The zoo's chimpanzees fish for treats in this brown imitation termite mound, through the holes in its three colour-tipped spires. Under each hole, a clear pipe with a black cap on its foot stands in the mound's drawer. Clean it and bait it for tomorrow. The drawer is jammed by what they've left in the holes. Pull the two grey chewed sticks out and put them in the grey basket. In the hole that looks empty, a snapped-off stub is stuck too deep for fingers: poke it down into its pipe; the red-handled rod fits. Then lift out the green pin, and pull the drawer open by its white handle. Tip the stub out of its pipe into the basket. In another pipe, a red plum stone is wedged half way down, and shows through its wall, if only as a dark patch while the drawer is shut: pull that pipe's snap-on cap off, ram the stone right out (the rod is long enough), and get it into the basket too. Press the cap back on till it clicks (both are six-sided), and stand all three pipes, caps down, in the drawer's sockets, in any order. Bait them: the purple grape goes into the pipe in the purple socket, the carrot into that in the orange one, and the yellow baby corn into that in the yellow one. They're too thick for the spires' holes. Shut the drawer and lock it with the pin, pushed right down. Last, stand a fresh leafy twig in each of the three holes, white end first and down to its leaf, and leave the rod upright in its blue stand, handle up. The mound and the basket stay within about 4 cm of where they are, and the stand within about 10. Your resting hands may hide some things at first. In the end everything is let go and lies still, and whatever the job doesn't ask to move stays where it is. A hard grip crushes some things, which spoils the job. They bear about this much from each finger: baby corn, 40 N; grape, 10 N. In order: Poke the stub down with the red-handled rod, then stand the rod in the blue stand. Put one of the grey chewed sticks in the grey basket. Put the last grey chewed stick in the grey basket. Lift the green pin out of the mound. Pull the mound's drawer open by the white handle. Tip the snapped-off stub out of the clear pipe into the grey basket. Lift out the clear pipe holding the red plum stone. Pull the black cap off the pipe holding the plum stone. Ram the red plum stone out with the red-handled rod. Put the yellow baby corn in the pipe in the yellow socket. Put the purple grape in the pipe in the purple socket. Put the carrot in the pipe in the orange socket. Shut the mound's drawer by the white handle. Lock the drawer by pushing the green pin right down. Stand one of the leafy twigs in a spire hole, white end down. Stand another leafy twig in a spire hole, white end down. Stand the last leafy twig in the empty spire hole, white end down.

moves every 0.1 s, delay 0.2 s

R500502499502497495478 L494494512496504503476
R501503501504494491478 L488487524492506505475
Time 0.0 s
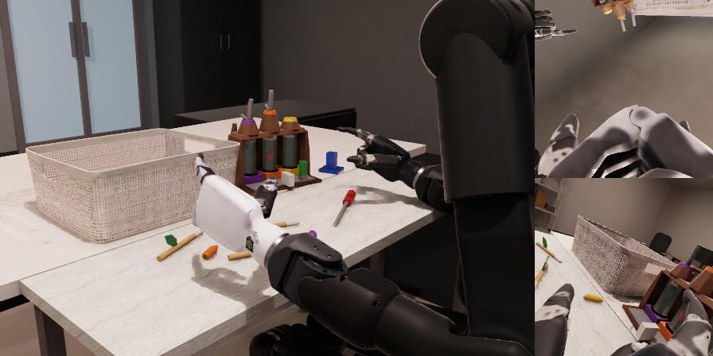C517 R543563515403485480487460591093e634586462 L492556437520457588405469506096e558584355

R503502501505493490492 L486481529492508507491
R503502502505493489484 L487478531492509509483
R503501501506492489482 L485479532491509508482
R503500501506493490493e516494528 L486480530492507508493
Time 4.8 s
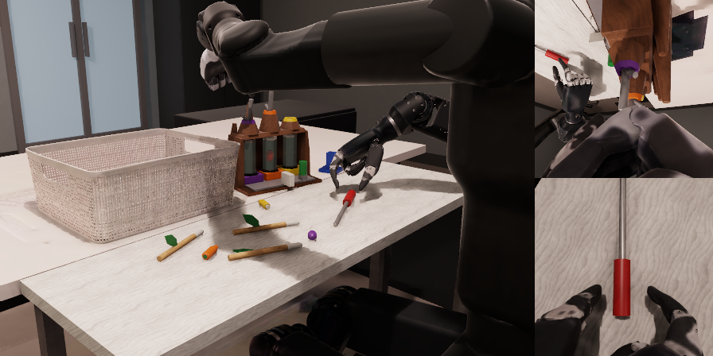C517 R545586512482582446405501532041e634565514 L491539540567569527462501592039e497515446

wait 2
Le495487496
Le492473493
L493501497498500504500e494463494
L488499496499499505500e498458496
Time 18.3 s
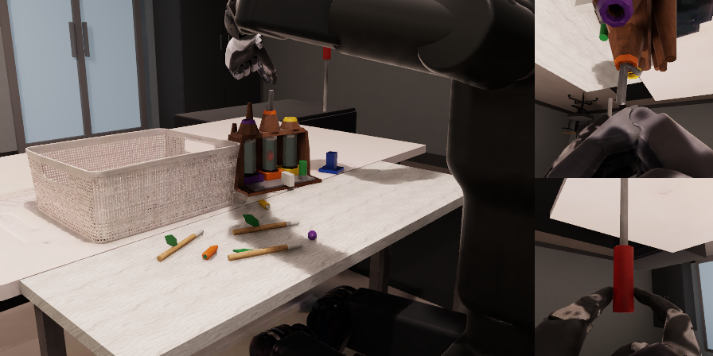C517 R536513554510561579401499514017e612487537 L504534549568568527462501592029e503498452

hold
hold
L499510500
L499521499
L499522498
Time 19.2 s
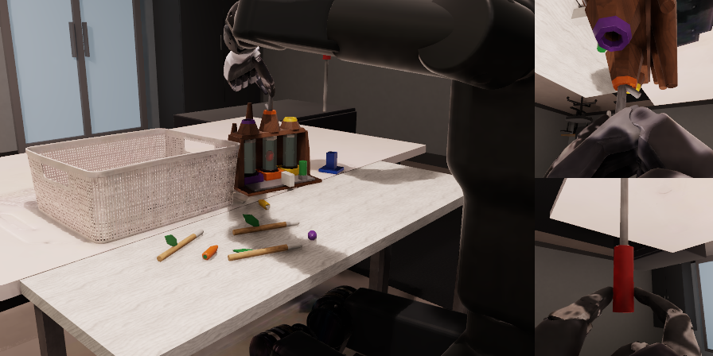C517 R536513554510561579401499514017e612487537 L503541549568568528462500592029e502502451

L500503500500501499467
L500501500500500500491
hold
hold
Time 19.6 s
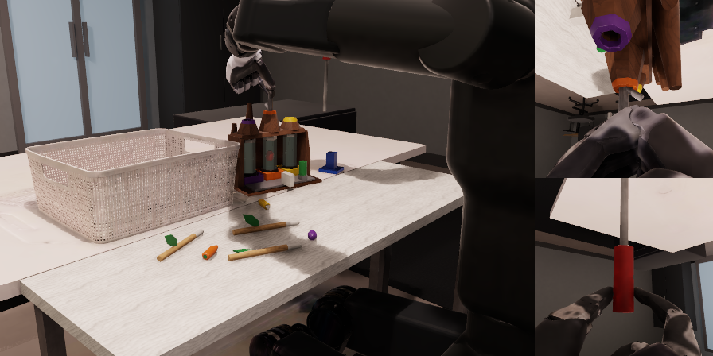C517 R536513554510561579401499514017e612487537 L504542549568568527463499593009e502502451

hold
L498492499
L497484499500499499497
L498476500
L500471500
L501464500
L501459500
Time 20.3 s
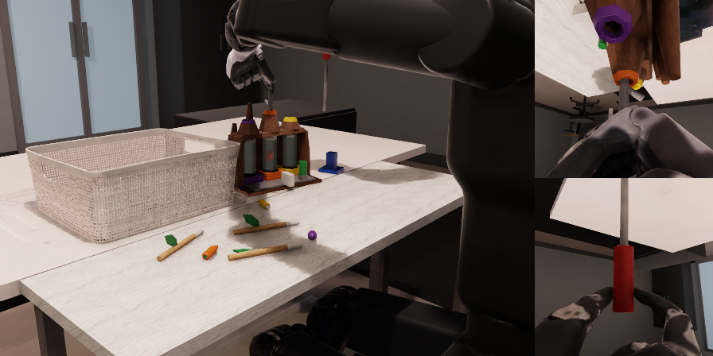C517 R536513554510561579401499514017e612487537 L504538549568568526464500593009e503500452

L501456501
L503457502
L503471502
L502485501
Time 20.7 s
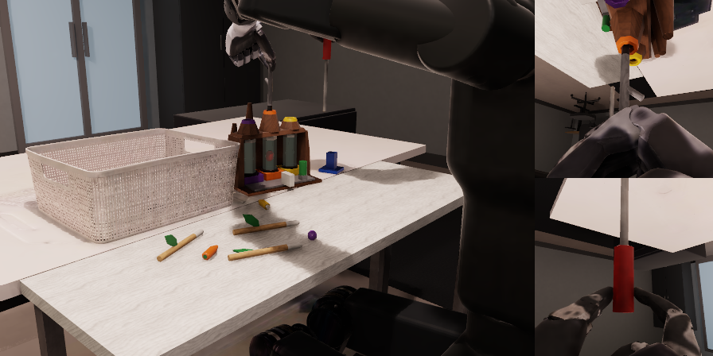C517 R536513554510561579401499514017e612487537 L504527549568568526464501593009e505494452

L503495500
L503499500
L502499500
L502499500
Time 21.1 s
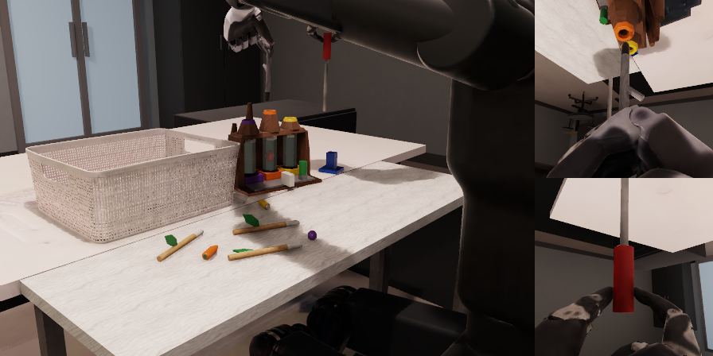C517 R536513554510561579401499514017e612487537 L503520549568568528463499593009e506490452

hold
hold
L489500491498501503497
L477501482496501507497
L468502478496500509497
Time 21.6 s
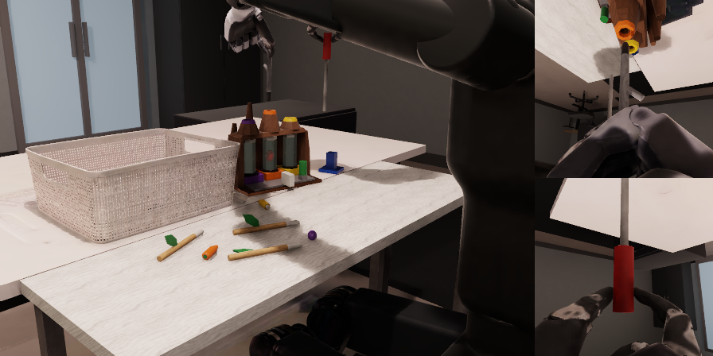C517 R536513554510561579401499514017e612487537 L504520548568568527463500593009e506489452

L470499481498499508497
L471500481498499507497
L470501479497500507497
Re501493498 L467502477497501508497
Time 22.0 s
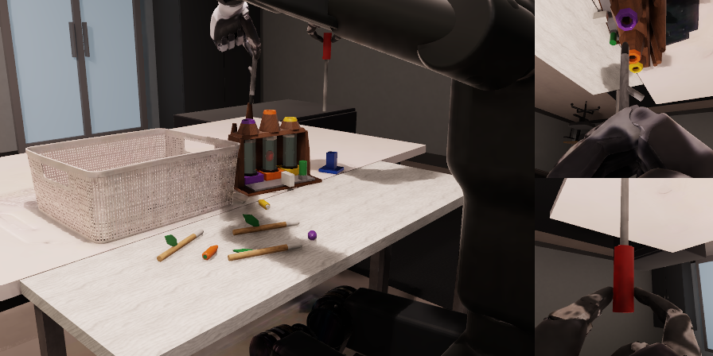C517 R536513554510561579401499514017e612487537 L495520542562575524463501593009e501487447

Re501492498 L473500483498500506497
R500498500 L473502483499499505497
L470505480499500505497
L467506478498501505497
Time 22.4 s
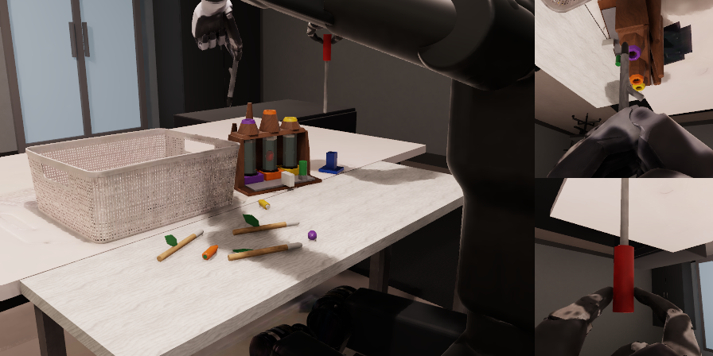C517 R536513554511560579401500513017e612486537 L485521535556580521463501593009e497486442

L471505482499499503497
R494500502500496500490 L471506482499499503497
R487499503500490500490 L468508479499500504497
R485499505500489499490 L464509477499500504497
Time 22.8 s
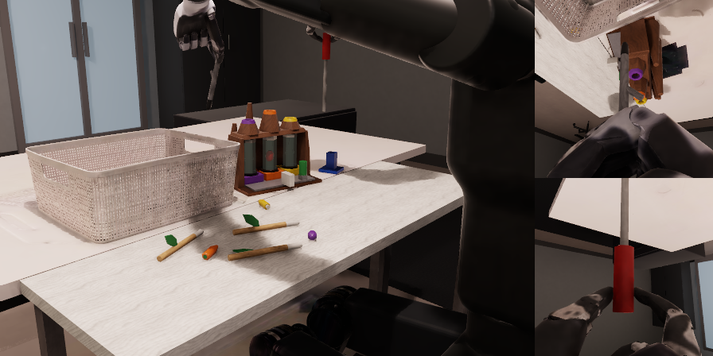C517 R535513553509561579401499512017e612486537 L476522529553583520465501594009e494486438

R492501506500494499490 L472507482
R492500505500493499490 L473507481499498502497
R488500504500490499490 L471509479499499503497
R486499506500490500490 L467511476498499504497
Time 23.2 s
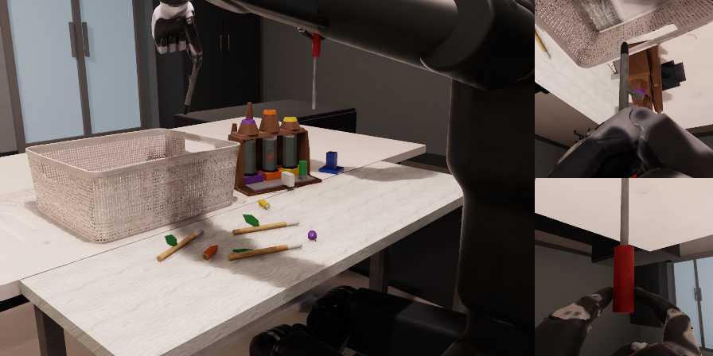C517 R529511554497560580400499498017e613486537 L466524522550585519465499594009e490488434

R492501506500494500490 L472509480498498503497
R491501506500493500490 L474511480498498502497
R487500506500489499490 L473514479499498503497
R486499507500489499490 L471517477498497503497
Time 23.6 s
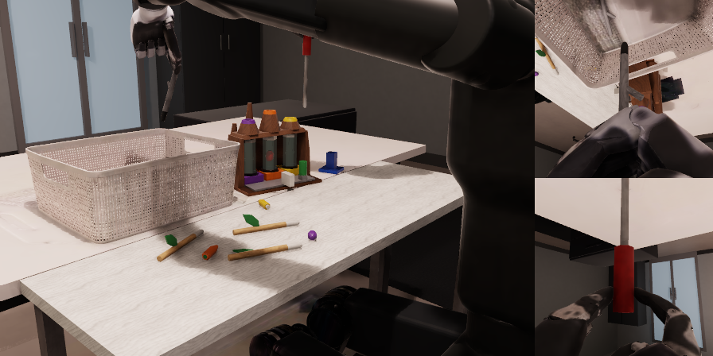C517 R524511554486559579401499484017e614486537 L456526515546587519464499593009e488490431

R486501507500490500490 L476526481498498503497
R486502506501490500490 L484534486
R488504505500491499490e496494498 L490536490
R493509503500495499490e497493498 L496539494
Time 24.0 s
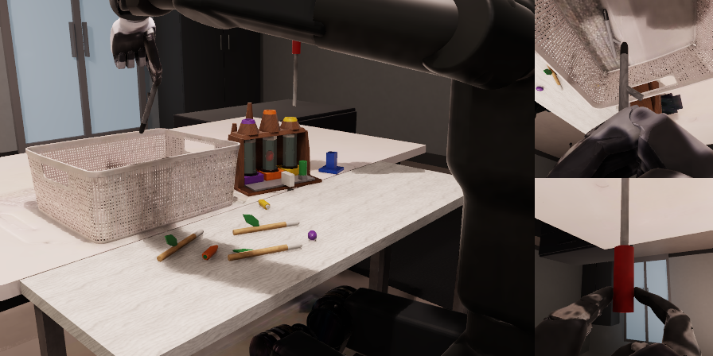C517 R518510556473559576405499468017e614486537 L448533509543588519462499592009e485494428

R497511502 L498541497
R497508498 L500542498
R497508498 L500534497
R498506499 L500528497
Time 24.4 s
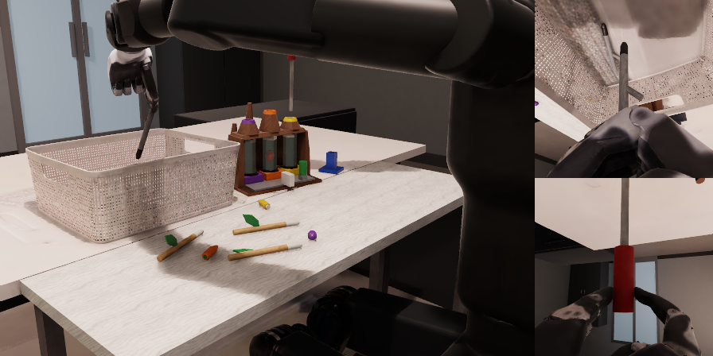C517 R516513557470559574407500462017e613485537 L446546507543589519462499592009e483501427

R499504499e499493498 L499524499
R499503500e500491498 L500522499
R500501500 L500520499e500516500
R498496499 L499516498
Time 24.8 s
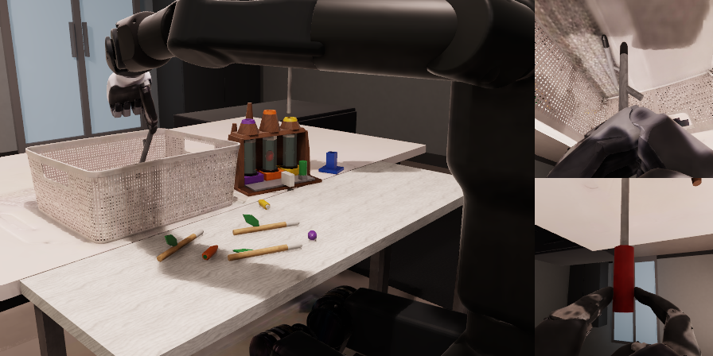C517 R516515557470560574407500462017e613485537 L445556506543589518461500592009e483506426

L501512500
R501502500 L501511500
L501510500
Re500492498 L500509500
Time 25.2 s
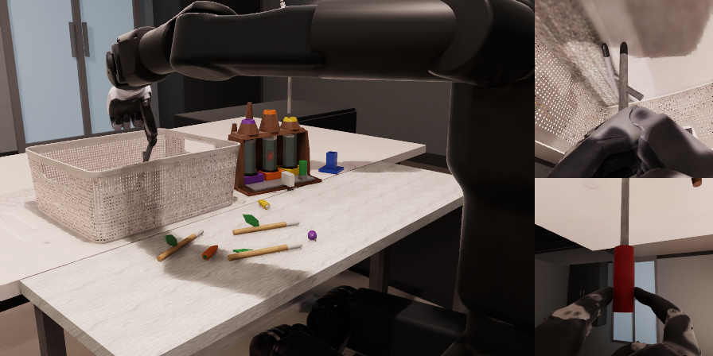C517 R515515557469559574407500462017e613484536 L445561505542589517461501592009e483510427

Re500491497 L500509500
R500498500 L499507500
R499497499 L500504500500500501533
L500502500500500501533
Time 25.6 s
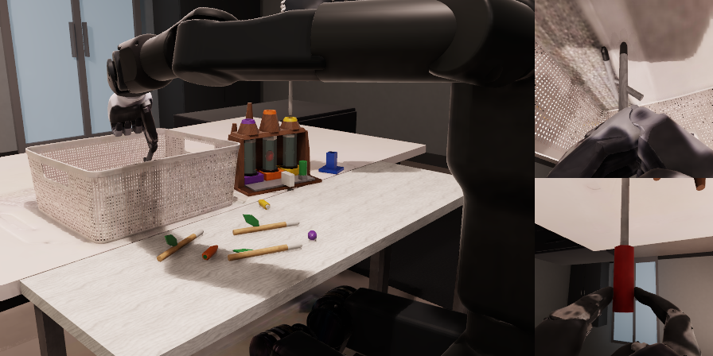C517 R516516557470559575407501462017e613482536 L445564506542589517461501592009e483512427

L499501499500501501519
L498500499500500501506
L498501499
hold
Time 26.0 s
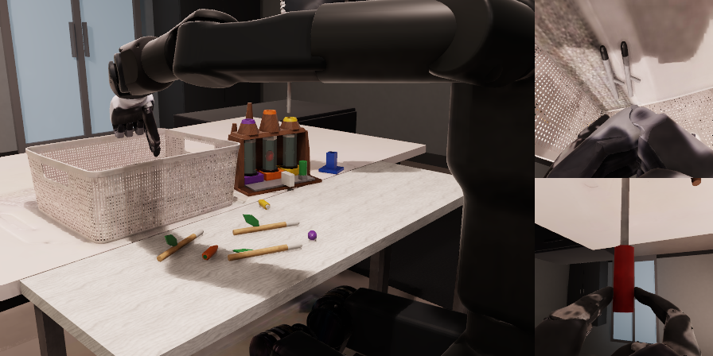C517 R515514557469559575408500462017e613482536 L445565506542589517461500592029e484513428

hold
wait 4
R502503499
R504505498
R504508499
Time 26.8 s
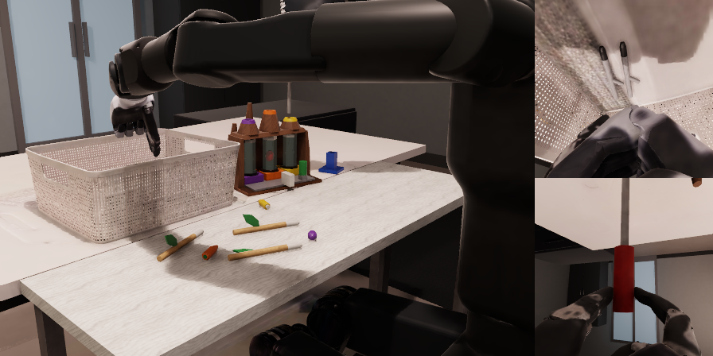C517 R515515557469559575408500462017e613482536 L446565506542589517462500592029e484513428

R504509501
R503509502
R502510502
R501510502
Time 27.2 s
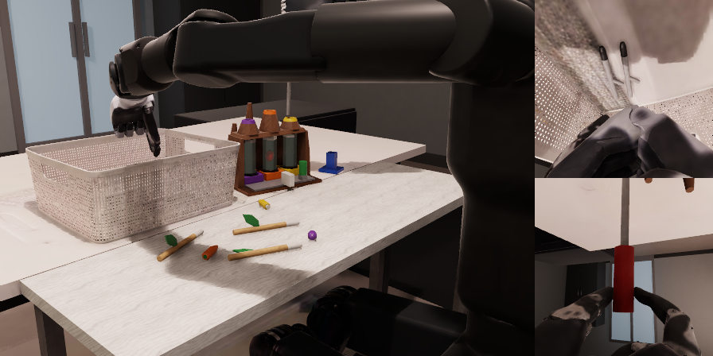C517 R515516555468559574408499461017e613482536 L446565506542589517462500592029e484513428

R501510501
R501507501
R502507501
R502507502
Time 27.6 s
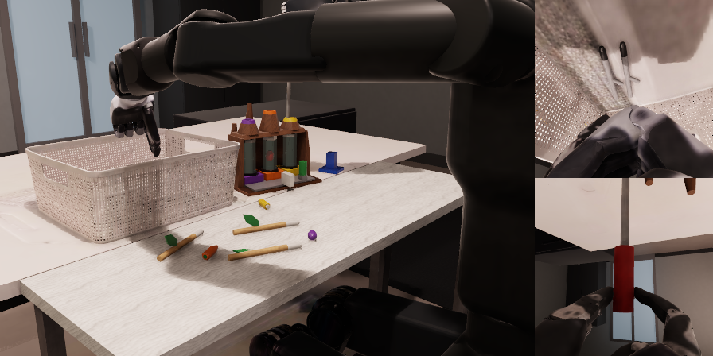C517 R515517555467559574408498461017e613483536 L446565506542589517462500592029e484513428

R502507501
R502507501
R502507501
R502506502
R502506501
R501505501
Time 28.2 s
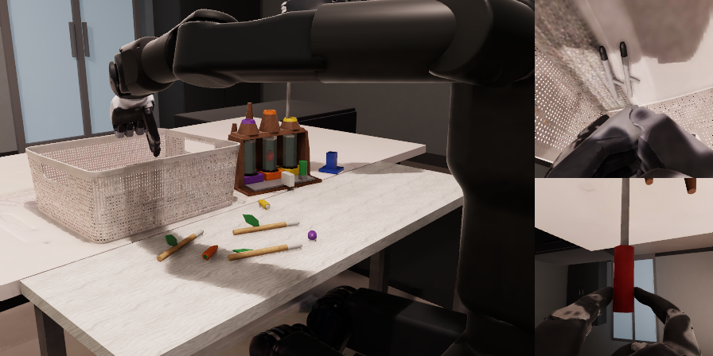C517 R515517556467558575408498462017e613483536 L446565506542589517462500592029e484513428

R501505501
R501505501
R501504500
R501504500
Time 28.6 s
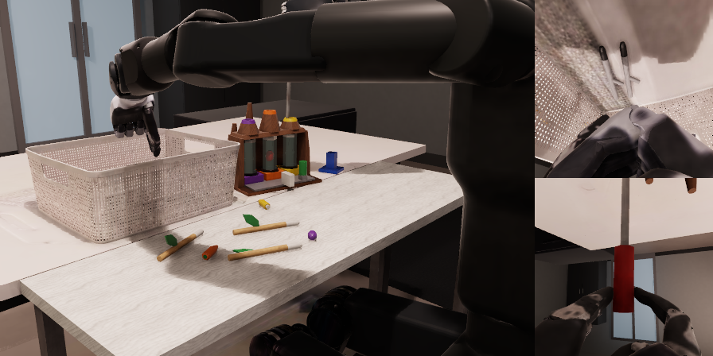C517 R515517556467558575408498462017e613483536 L446565506542589517462500592029e484513428

R501504500
R502503500
R501503500
R501504500
R501504500
R501503500
R501503500
R501503500
R501509500
R501514499
R501518499
R501521496498498498490
R501523494498498497490
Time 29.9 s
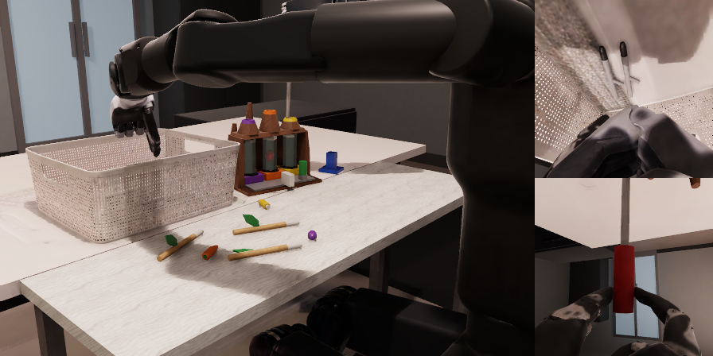C517 R515517557468556576407497463017e613484537 L446565506542589517462500592029e484513428

R502523494498498496490
R502525492497497495490
R502528491497497495490
R502530491497498495490
